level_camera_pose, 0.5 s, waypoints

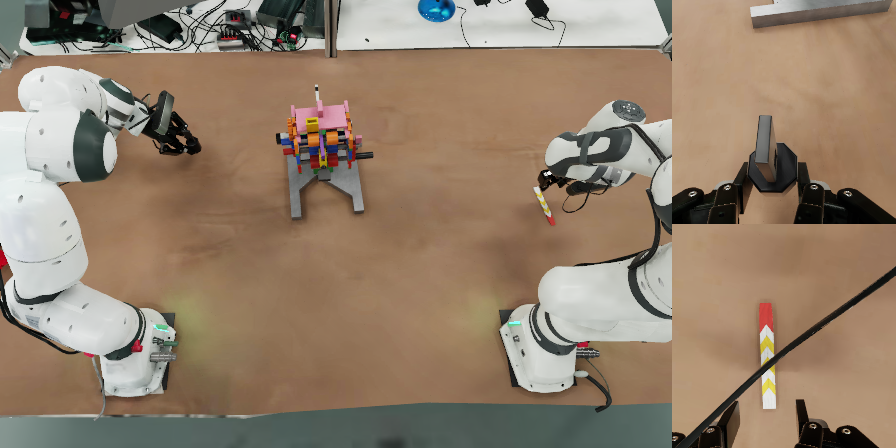R 618 1088 584, 0 100 0, -97 0 -23, 50. L -442 1101 730, 62 79 -2, -5 1 -100, 36. Camera 1172, 0 92 39, 100 0 0
R654772396500600500403500477050 L389775432562579498495501400036

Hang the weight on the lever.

L435757451561579502503500400000
